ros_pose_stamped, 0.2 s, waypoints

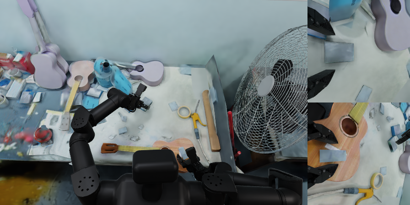R 255 -192 85, 61 26 -75, 43 -90 4, 58. L 609 80 61, 43 -25 -87, -51 -86 0, 93. Camera -44 1 1249, 49 0 -87, 3 -100 1
right_pose: {position: {x: 0.2552, y: -0.1920, z: 0.0846}, orientation: {x: -0.912, y: -0.212, z: -0.347, w: 0.060}}
right_gripper: {position: 0.0581}
left_pose: {position: {x: 0.6086, y: 0.0803, z: 0.0613}, orientation: {x: 0.932, y: -0.254, z: 0.248, w: 0.067}}
left_gripper: {position: 0.0927}

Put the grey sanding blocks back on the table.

right_pose: {position: {x: 0.2544, y: -0.1920, z: 0.0795}, orientation: {x: -0.912, y: -0.212, z: -0.347, w: 0.061}}
right_gripper: {position: 0.0589}
left_gripper: {position: 0.0929}
